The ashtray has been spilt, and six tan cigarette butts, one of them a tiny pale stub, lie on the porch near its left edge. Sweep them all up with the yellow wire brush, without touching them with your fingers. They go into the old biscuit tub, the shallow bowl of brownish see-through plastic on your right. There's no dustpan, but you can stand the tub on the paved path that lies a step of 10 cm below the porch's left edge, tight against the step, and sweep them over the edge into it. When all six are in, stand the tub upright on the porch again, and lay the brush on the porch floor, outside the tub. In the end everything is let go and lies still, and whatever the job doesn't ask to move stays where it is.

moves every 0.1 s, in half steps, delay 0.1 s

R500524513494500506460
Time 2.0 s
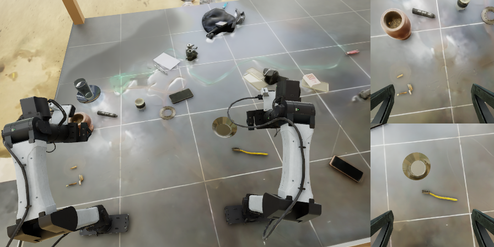C556 R569658361495587549600500509099 L393658351499588548600499503098

R501550528488500515460
R499592549477502528463
R498616563472502537481
R492630569469500544491
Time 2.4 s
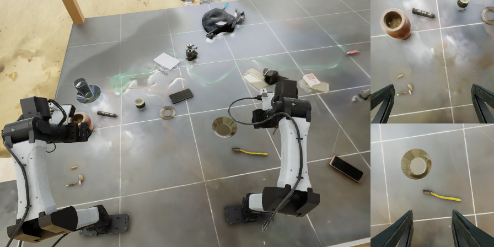C556 R570671367488591539599510507041 L393658351499588548600499503098

R489630571470500549500
R485628571469500550500
R485626571471502551500
R485616569474502548500
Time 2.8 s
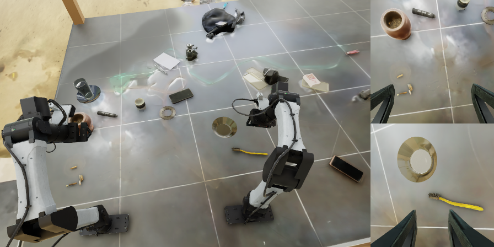C556 R570695378468593518595533500041 L393658351499588548600499503098

R489600572479504546500
R491572571488504538500
R493558566492502533500
R494540553496502528500
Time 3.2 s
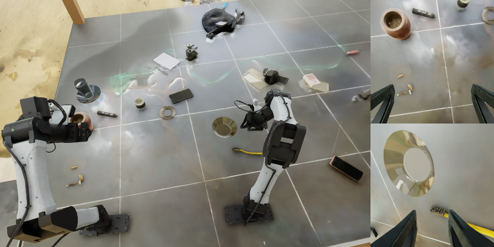C556 R569714387451587505587549491041 L393658351499588548600499503098

R495530543497502525500
R496510528502502518500
R497496520506500513500
R498488516507500509500
